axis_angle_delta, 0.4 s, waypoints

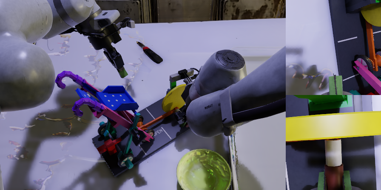R 531 -4 34, 13 28 -95, 57 -81 -16, 21. L 644 204 141, -31 -42 -85, -74 -46 49, 1. Camera -8 13 846, 62 13 -78, 9 -99 -9

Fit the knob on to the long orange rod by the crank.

right position: 2.2 -2.8 0.4; rotation: -0.32 -0.01 0.95 2.0; gripper: 0.1
left position: 0.0 0.0 0.0; rotation: 0.37 0.38 0.85 0.5; gripper: 0.0
